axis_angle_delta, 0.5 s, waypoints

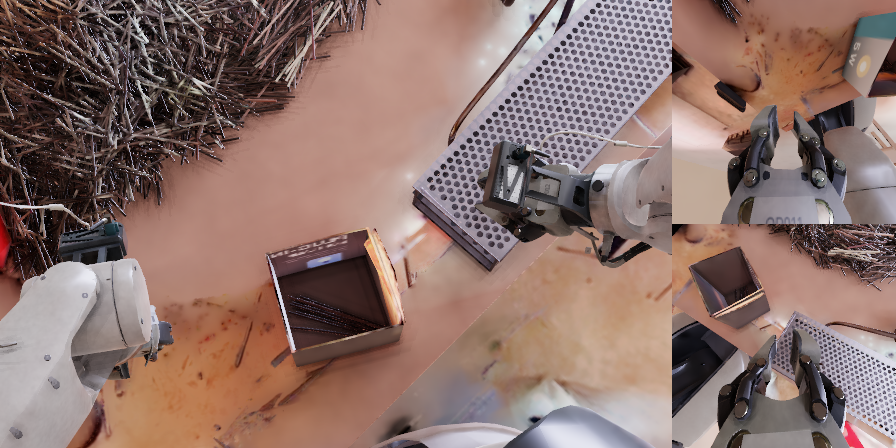R 358 -257 179, 54 56 -63, 72 -70 0, 18. L 402 164 198, 0 0 -100, -31 -95 0, 20. Camera 149 62 1383, 22 -13 -97, -50 -86 0

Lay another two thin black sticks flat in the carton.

right position: -0.7 -9.8 -1.0; rotation: 0.72 -0.69 0.00 11.1; gripper: 1.8
left rotation: 0.43 -0.87 -0.23 0.1; gripper: 2.0
